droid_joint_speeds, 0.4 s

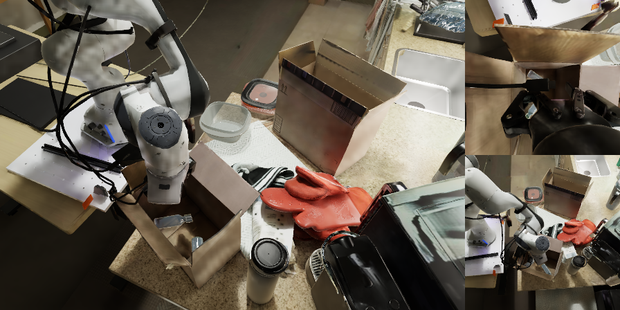R joints -17 2 -16 -141 5 126 -15, 333 -207 176, -24 21 -95, 37 92 11, 68. Camera 652 -551 845, -25 59 -77, 92 39 0

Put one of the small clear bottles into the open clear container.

[-0.01, 0.09, 0.00, 0.01, 0.04, 0.03, -0.03, 0.22]
